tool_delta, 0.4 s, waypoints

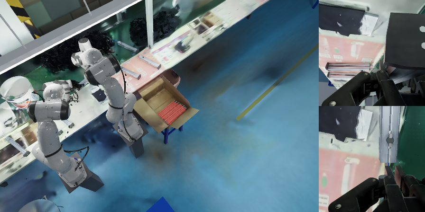R -558 1500 1116, -5 100 -4, -78 -1 63, 12. L -649 1535 998, 46 69 56, -78 0 63, 32. Camera 1675, 1 89 46, 100 -1 0

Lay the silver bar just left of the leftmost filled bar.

R557498492502499501530 L505501500500501500469
